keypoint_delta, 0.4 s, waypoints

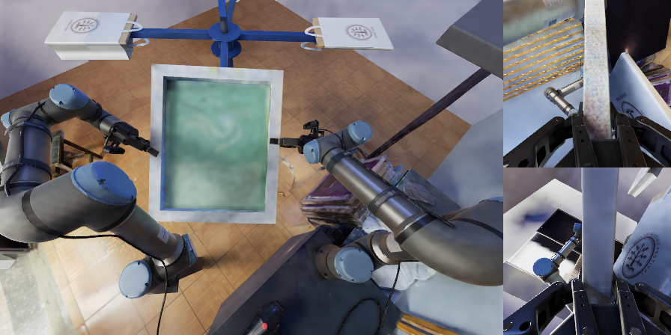R 93 623 388, -100 -7 5, -4 89 45, 37. L -343 643 340, 86 22 -47, 1 90 44, 36. Camera 1654, 2 91 41, 100 -2 0

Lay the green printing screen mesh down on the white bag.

R500541582498538520501478475 L498554565504430476505491519
